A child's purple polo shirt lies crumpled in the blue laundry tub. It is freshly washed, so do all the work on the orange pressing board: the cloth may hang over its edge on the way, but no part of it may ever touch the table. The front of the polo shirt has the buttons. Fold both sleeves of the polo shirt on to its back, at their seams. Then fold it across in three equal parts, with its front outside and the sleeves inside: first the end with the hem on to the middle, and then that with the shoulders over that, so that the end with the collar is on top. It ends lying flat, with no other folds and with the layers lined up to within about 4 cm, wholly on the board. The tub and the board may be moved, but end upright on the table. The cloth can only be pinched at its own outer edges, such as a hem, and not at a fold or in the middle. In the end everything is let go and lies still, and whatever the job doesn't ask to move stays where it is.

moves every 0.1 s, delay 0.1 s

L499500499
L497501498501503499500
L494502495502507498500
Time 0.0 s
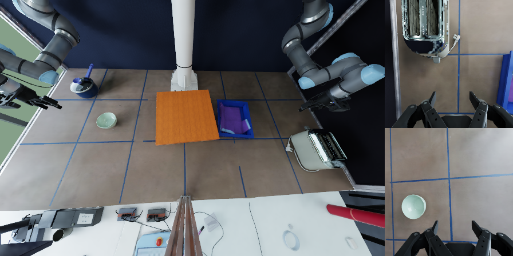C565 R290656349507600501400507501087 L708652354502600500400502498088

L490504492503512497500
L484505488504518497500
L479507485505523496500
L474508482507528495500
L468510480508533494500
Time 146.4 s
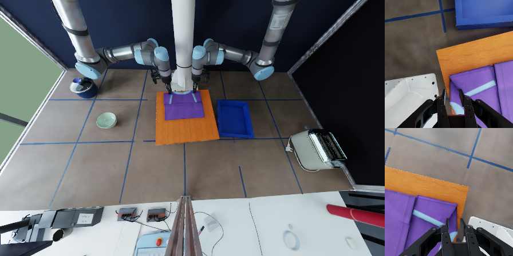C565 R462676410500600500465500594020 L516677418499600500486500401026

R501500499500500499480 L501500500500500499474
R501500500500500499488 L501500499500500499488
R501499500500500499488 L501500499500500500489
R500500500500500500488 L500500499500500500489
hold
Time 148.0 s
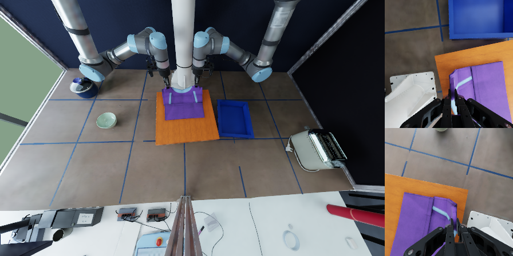C565 R463654401500600500470500595011 L517655409501600500491500400012

R506457457501507500490 L505456457501493500490
R505468463502506500490 L504467463501494501490
R504478469502505500490 L503476469502495501490
R504484473502504500490 L503483474502496501490
R504487475503504500490 L503486476503496501490
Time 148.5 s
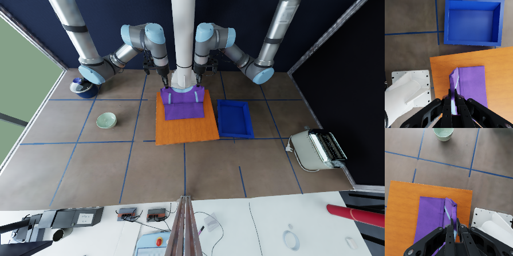C565 R464642389500600501477499597011 L519642397501600501498501400012

R504489478503503500490 L502488478503497501490
R504492478504504501490 L502491478504497501490
R504495478505504501490 L502494478505497501490
R503497477506504501490 L502496478506496501490
R503498477506504501490 L503497477506496501490
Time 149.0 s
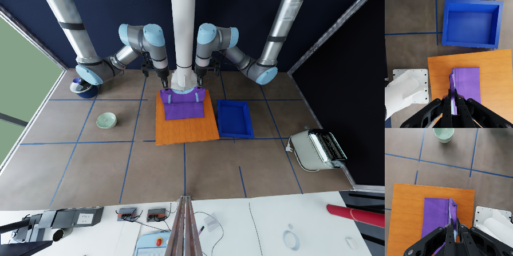C565 R465639382499600505481495598011 L520639390500600504501504400012

R503498476507504501490 L502497476507496501490
R503498478506503501490 L502497478506497501490
R504500479507503501490 L502500479507497501490
R504503479507503502490 L502502479507497501490
R504505478507503502490 L502504478507497501490
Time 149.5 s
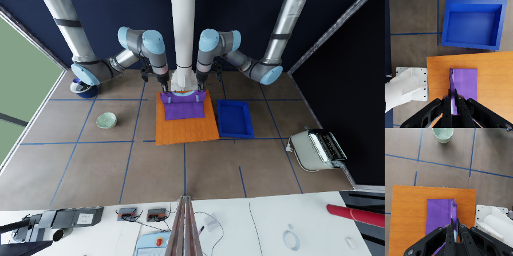C565 R466639375499599511485488598011 L521639383499599511505511401012

R504506478508503502490 L502505478508496501490
R503507477508504502490 L502506477508496501490
R503507477508504502490 L502506477508496501490
R503509478508504502490 L501508478508497501490
R503510479509503502490 L501509479509497501490
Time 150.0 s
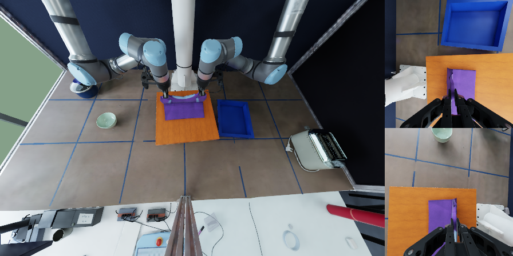C565 R467641369497598520488480597011 L522641377498598519509520402012

R503512480509503502490 L501511480509497501490
R503513480509503502490 L501512480509497501490
R503513480509503502490 L501513480509497501490
R503513480509503502490 L501513480509497501490
R503510485507502501490 L501509485507498501490
